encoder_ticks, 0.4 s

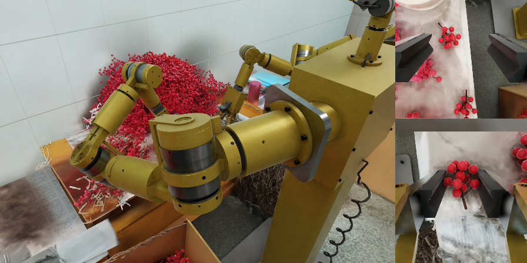R joints -38 75 50 -78 54 92 -27, 432 -44 16, 5 40 -92, 99 -13 0, 35. L joints 20 62 -35 -96 -82 95 22, 405 184 96, -5 -41 -91, -99 13 -1, 64. Camera -253 667 767, 61 -52 -60, -65 -76 0
1620,2902,2612,1157,2662,3092,1737,35,2271,2754,1649,961,1110,3127,2293,64

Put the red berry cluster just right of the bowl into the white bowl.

1646,2909,2619,1157,2669,3119,1747,0,2271,2754,1649,961,1110,3127,2293,66
